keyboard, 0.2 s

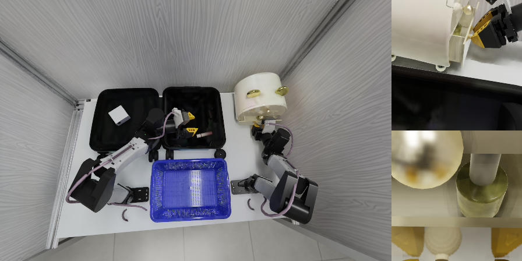R 379 825 281, -4 54 84, 100 -2 6, 36. L 15 697 244, 95 22 21, 24 -12 -96, 56. Camera 881, 3 96 29, 100 -4 0

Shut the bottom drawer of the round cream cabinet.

R> a1 f1 w18 i3
